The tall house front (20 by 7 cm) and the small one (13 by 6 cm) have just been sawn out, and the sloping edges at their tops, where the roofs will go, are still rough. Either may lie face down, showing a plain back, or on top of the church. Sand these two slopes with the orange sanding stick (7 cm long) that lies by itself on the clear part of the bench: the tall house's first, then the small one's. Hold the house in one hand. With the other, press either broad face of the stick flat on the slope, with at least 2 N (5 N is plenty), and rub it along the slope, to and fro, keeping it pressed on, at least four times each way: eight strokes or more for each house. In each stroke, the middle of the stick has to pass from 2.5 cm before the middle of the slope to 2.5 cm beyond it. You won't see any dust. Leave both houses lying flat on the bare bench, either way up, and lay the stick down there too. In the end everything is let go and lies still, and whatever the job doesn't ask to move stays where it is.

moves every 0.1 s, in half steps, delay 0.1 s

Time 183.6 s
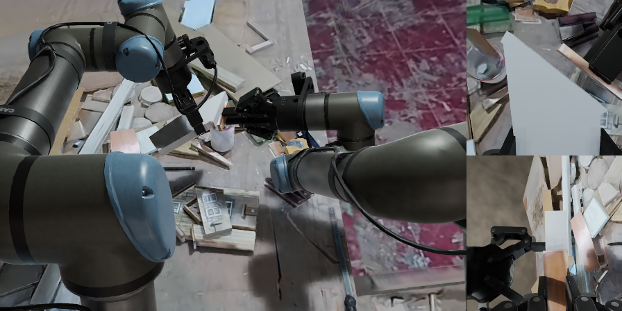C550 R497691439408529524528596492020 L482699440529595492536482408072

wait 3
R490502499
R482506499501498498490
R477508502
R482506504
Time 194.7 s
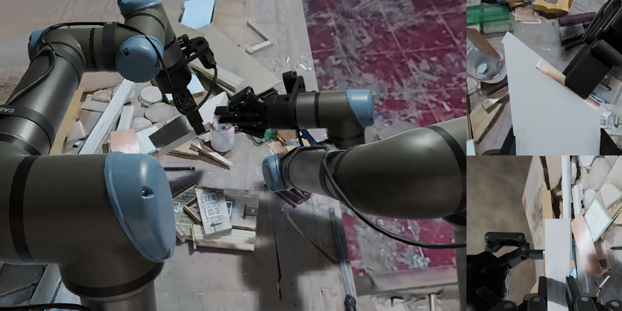C550 R493692443407530524529596492020 L482699440529595492536482408073

R503502511
R501502511
R501502513
R501502511
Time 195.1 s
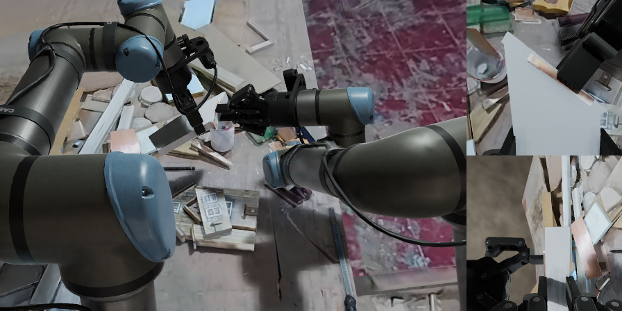C550 R494692445407529524529596492020 L482699440529595492536482408073

R503502511
R503502511
R503502511
R501502511
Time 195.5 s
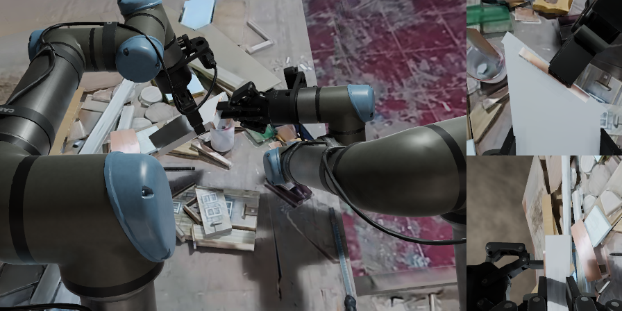C550 R494692447407530524529596492020 L482699440529595492536482408073

R501502511
R503502511
R503502511
R503502511
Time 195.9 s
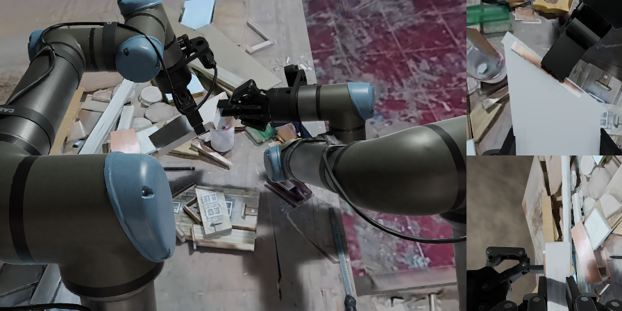C550 R494692448407530524529596492020 L482699440529595492536481408073

R503502511
R503502511
R501502511
R501500511
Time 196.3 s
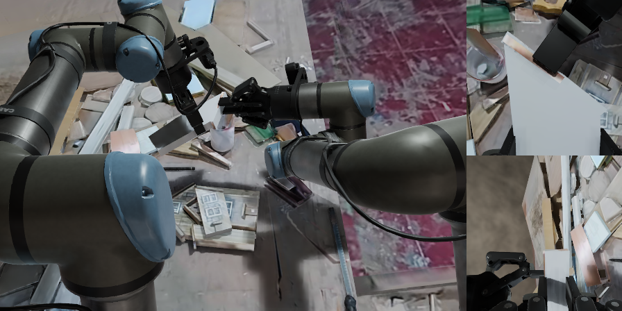C550 R495693450407530524529596492020 L482699440529595492536482408073

R501500511
R503502511
R503502511
R503502511
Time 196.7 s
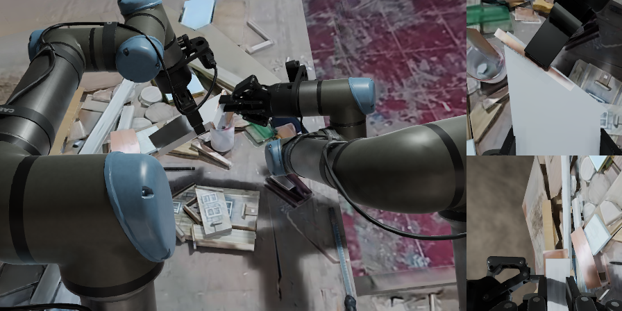C550 R495693452407530524529596492020 L482699440529595492536482408073

R501500511
R501502511
R499500504
R495500495
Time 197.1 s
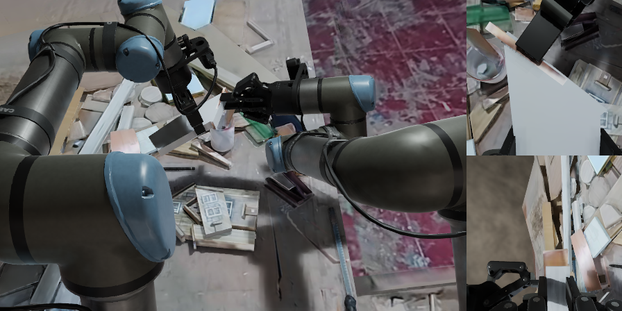C550 R496692454407530524529596492020 L482699440529595492536482408073

R493500486
R492500483
R492498483
R492498483
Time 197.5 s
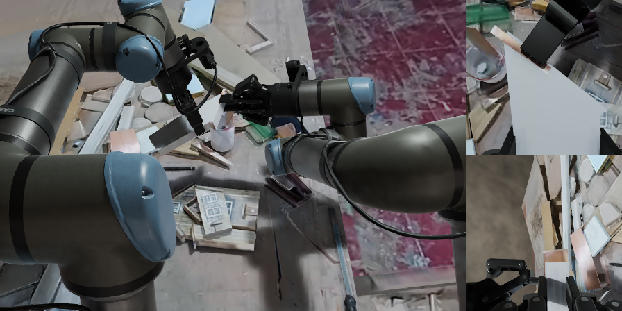C550 R495693452408530524529595492020 L482699440529595492536481409073

R493498481
R493498481
R493498481
R492498483
